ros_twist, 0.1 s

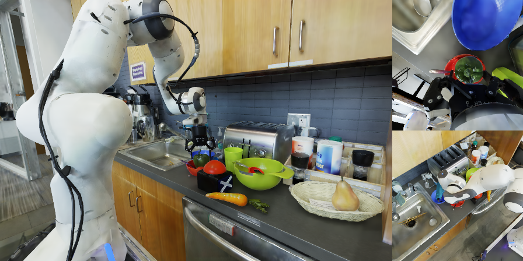R 559 152 64, -11 -14 -98, 74 -67 1, 87. Camera -118 -438 382, 73 66 -19, 67 -74 -4

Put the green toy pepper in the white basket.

twist: {linear: {x: 0.003, y: -0.002, z: 0.005}, angular: {x: 0.00, y: -0.01, z: 0.03}}
gripper: {position: 0.087}
